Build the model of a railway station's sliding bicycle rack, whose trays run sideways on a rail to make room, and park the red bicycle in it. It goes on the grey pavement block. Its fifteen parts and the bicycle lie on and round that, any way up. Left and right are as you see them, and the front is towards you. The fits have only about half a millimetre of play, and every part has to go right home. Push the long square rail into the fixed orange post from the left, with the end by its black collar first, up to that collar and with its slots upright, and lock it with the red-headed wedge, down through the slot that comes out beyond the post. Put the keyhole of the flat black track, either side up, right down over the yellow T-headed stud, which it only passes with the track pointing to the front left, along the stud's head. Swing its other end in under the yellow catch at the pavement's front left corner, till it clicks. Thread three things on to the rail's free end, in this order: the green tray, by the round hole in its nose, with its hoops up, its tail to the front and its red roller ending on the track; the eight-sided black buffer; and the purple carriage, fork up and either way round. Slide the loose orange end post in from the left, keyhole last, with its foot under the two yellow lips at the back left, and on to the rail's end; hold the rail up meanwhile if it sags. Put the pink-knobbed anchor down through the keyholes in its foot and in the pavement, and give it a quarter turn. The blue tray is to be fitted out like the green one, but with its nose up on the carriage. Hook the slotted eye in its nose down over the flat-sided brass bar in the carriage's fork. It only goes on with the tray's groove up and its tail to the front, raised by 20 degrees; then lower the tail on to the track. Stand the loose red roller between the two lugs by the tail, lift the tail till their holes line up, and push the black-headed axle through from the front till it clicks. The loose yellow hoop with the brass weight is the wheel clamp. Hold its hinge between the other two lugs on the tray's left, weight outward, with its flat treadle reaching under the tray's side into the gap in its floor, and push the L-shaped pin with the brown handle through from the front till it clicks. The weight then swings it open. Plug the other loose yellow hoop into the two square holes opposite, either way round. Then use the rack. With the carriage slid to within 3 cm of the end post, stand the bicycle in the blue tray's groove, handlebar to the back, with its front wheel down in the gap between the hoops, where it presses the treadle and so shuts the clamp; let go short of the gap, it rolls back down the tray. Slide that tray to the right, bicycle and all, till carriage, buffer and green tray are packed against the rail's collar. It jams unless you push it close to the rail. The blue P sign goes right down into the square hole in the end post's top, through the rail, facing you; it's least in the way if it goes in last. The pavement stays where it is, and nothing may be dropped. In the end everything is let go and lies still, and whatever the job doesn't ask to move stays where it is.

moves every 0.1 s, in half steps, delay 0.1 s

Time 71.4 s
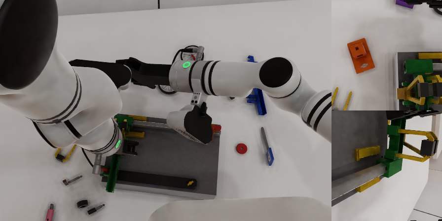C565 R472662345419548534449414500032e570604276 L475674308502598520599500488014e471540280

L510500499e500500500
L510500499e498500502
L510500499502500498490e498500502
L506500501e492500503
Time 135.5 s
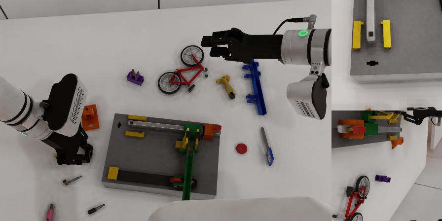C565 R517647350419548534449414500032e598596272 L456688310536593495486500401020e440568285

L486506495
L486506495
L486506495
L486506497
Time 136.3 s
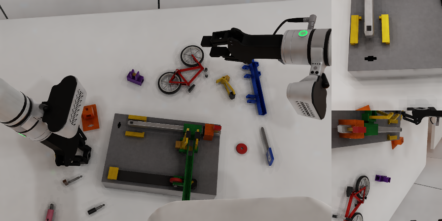C565 R517647350419548534449414500032e598596272 L455689310535594495486500401020e440569285

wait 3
L498500500500502498514
L500500500500502498511
L500500500500500500508
hold
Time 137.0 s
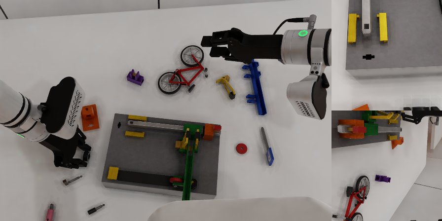C565 R517647350419548534449414500032e598596272 L454690310535594495485500401030e440569285

hold
hold
L489468505500498500500
L475436505500494502500
L477444508498480502500
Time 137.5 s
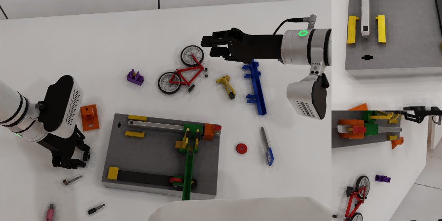C565 R517647350419548534449414500032e598596272 L452684309535594495487499401030e439566285

L489468505496466502500
L496488498494462501500
L500492500494462501500
L500496498494462501500
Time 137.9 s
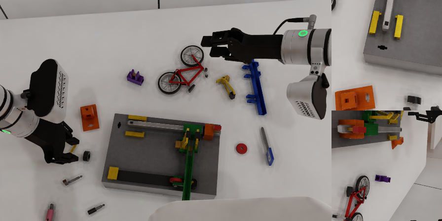C565 R517647350419548534449414500032e598596272 L451680310534594499510495401030e439558285

L502496498496462502500
L502496498496462500500
L502496498494462497500
L500496498494460499500
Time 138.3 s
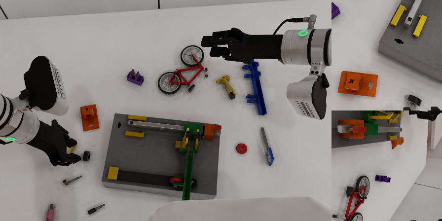C565 R517647350419548534449414500032e598596272 L451680309533594504537491407030e439554285

L502496498494462499500
L502494498494462497500
L500496498494462497500
L500496498494462497500
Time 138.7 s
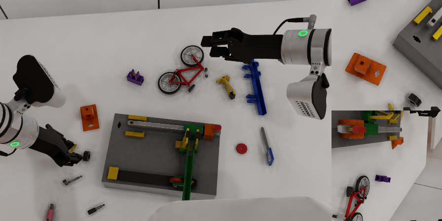C565 R517647350419548534449414500032e598596272 L451679308532594509561487422030e438552285

L502496498496462498500
L502496498496460496500
L500496496494460495500
L498498496494460495488
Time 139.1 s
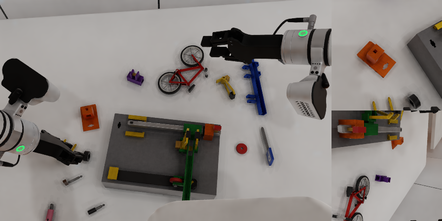C565 R517647350419548534449414500032e598596272 L451678308531594515580483443030e436549284

L500498496495462493488
L501498494495460493493
L498498496495460493500
L499498494495460493500
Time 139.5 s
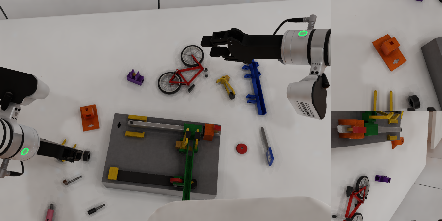C565 R517647350419548534449414500032e598596272 L452678307530593521592477468019e432548283

L496498496495462493500e461496486
L499498494495460491500e465498486
L497496494495460491500
L499498492493460491500
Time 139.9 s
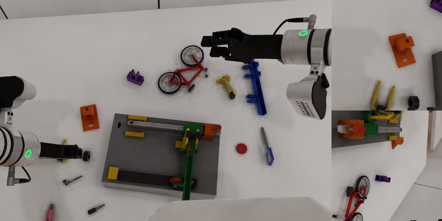C565 R517647350419548534449414500032e598596272 L451677307529592526596472495019e427547281

L502498496495462489500
L502498496497462490500
L499500492495462489500
L503500490495464489500
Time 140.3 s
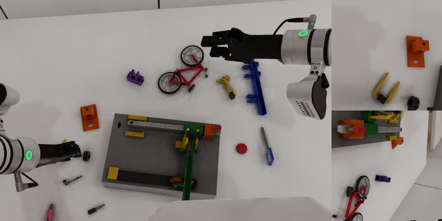C565 R517647350419548534449414500032e598596272 L451677306527591531591465523019e427548281

L503498492495462489500
L503500490495462489500
L503498494497464488500
L503498492495464487500
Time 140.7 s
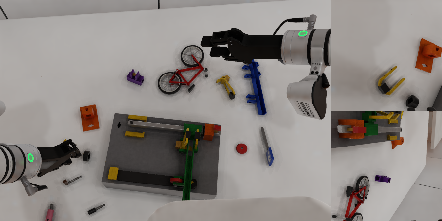C565 R517647350419548534449414500032e598596272 L451676306525590536578459547019e427548281

L501500490495464485500
L501498494497464486500
L499498494497462486500e494510499
L501498494497462486500
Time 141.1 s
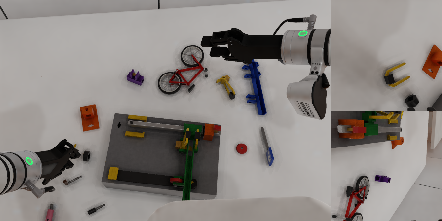C565 R517647350419548534449414500032e598596272 L451676305524588540558454567019e425550281

L503500492495464485500
L503500490496464483500
L503498494498466484500
L499498494498464484500
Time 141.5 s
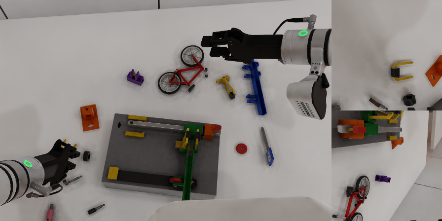C565 R517647350419548534449414500032e598596272 L452675304522586545530450581019e422553280

L499498494498464484500
L499498492498464484500
L499498494498464482500
L501498494498464482500
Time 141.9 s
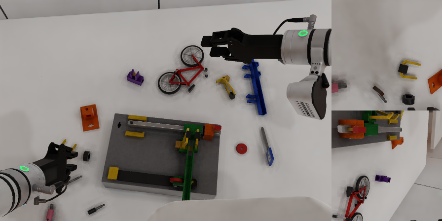C565 R517647350419548534449414500032e598596272 L452675303521584549506449586019e419556278

L497500494498464482500e485522490
L501500492498466482500
L503500490500468482500
L503500492500466480500
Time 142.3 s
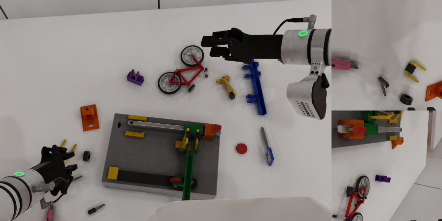C565 R517647350419548534449414500032e598596272 L452674303518582555474450583019e414561275

L501500490498466480500
L503500490498466480500
L503500490498466480500
L503500490498468478500
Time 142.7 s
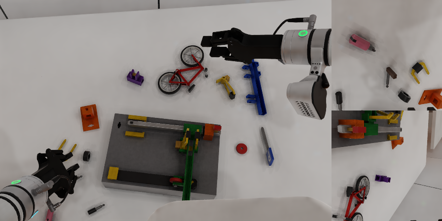C565 R517647350419548534449414500032e598596272 L452674302516579559447457573019e410567271

L501500492498468478500
L501500492500468478500
L501500492500468478500
L503500490500468476500
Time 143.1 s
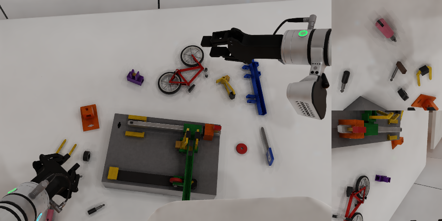C565 R517647350419548534449414500032e598596272 L452673301514577563425467558019e406573266

L503498492500468476500
L503500490500468476500e492530477
L505500492500468476500
L507500493500470476500
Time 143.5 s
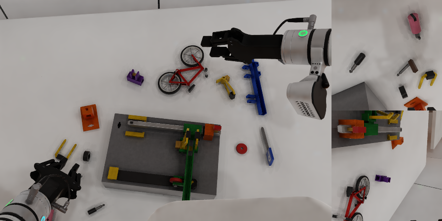C565 R517647350419548534449414500032e598596272 L452673300512574567409481537019e403579261

L505498492500470476500
L503498492500470476500
L503498492503470474500
L503500494501484486500
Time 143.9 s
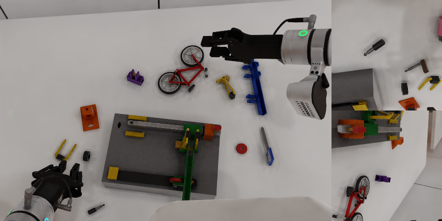C565 R517647350419548534449414500032e598596272 L452672299510571570402496519019e402583256

L500504496
hold
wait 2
L507526515
L510546523
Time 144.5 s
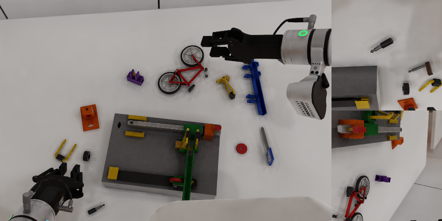C565 R517647350419548534449414500032e598596272 L452674299510571570401499514019e402586254

L512542521500500498500
L512532519
L508528519
L508524517
